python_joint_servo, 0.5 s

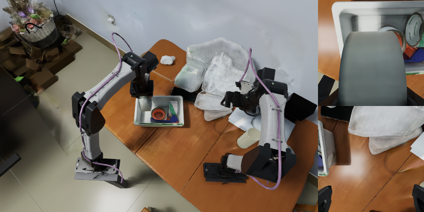R joints -14 74 75 -78 -19 -7, 251 -315 231, 29 27 -92, -3 -96 -29, 89. L joints -36 110 111 -87 3 -37, 294 85 209, 2 -9 -100, 1 -100 9, 45. Camera -165 -4 959, 48 2 -88, 4 -100 0
right.servo_j([-0.242, 1.288, 1.308, -1.356, -0.335, -0.127])
right.gripper.move(0.089)
left.servo_j([-0.628, 1.924, 1.932, -1.514, 0.061, -0.647])
left.gripper.move(0.045)

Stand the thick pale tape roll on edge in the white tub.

right.servo_j([-0.268, 1.298, 1.330, -1.380, -0.287, -0.207])
left.servo_j([-0.623, 1.952, 1.929, -1.552, 0.006, -0.627])
left.gripper.move(0.000)
